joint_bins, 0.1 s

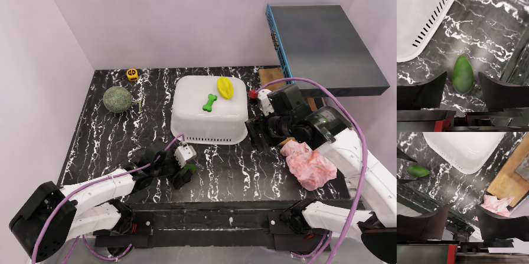R joints 32 66 73 -62 -1 0, 223 -165 229, 47 30 -83, 53 -85 0, 72. L joints -40 66 20 4 17 15, 192 95 42, 36 -67 -65, -88 -48 0, 83. Camera -116 24 852, 50 2 -86, 0 -100 -2

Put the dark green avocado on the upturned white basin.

128 128 128 128 128 128 216 128 128 128 128 128 128 226
